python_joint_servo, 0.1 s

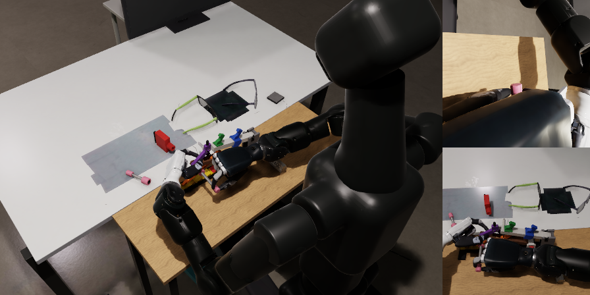R joints -53 -21 75 3 -34 -9 -15, 333 140 83, -22 72 -66, 10 69 72, 15, tips -31 90 169, -32 130 175, -33 99 117, -52 101 114, -69 103 109. L joints -20 14 9 -9 21 13 -52, 444 118 99, 7 -91 -41, 99 0 17, 9, tips -7 94 171, -7 128 182, 6 98 122, 25 101 123, 44 103 122. Camera -267 552 1054, 55 -39 -74, -58 -81 0
right.servo_j([-0.922, -0.364, 1.312, 0.058, -0.588, -0.152, -0.258])
right.gripper.move(0.015)
right.move_thumb(-0.031, 0.090, 0.169)
right.move_index(-0.032, 0.130, 0.175)
right.move_middle(-0.033, 0.099, 0.117)
right.move_ring(-0.052, 0.101, 0.114)
right.move_little(-0.069, 0.103, 0.109)
left.servo_j([-0.352, 0.247, 0.151, -0.152, 0.362, 0.230, -0.903])
left.gripper.move(0.009)
left.move_thumb(-0.007, 0.094, 0.171)
left.move_index(-0.007, 0.128, 0.182)
left.move_middle(0.006, 0.098, 0.122)
left.move_ring(0.025, 0.101, 0.123)
left.move_little(0.044, 0.103, 0.122)

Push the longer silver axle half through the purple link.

right.servo_j([-0.937, -0.367, 1.332, 0.065, -0.572, -0.144, -0.275])
right.gripper.move(0.000)
right.move_thumb(-0.031, 0.089, 0.169)
left.servo_j([-0.356, 0.254, 0.144, -0.156, 0.370, 0.233, -0.906])
left.gripper.move(0.000)
left.move_thumb(-0.007, 0.093, 0.171)
left.move_index(-0.007, 0.129, 0.182)
